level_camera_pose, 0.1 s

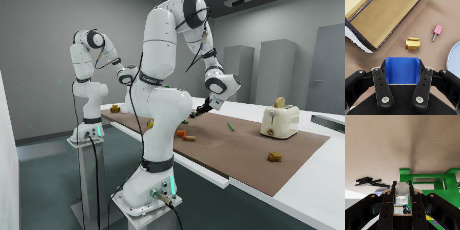R 170 241 1119, -46 67 59, -80 -1 -61, 23. L -286 208 1667, 13 82 56, 97 0 -24, 57. Camera 327, 0 22 98, 100 0 0
R543560530454567559420499439023 L428552667513582556597500476057

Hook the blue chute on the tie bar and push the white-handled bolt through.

R543560530454567559420499439000 L431548664514584553596501473018
